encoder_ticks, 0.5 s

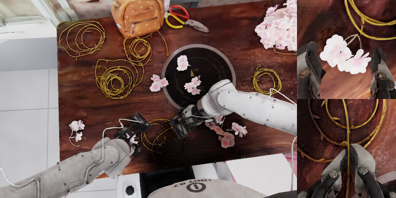R joints -39 -44 8 -95 -62 -49 18, 267 -48 29, -22 63 -74, 94 33 -1, 3. L joints 47 -37 -3 -120 43 20 -55, 235 135 21, 17 -22 -96, -79 -61 0, 75. Camera 227 73 930, 18 -3 -98, -16 -99 0
1604,1544,2144,964,1339,1489,2249,3,2578,1624,2013,680,2541,2276,1426,75

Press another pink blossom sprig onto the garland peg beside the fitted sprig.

1604,1544,2144,964,1339,1489,2249,0,2485,1602,1977,657,2497,2173,1323,80
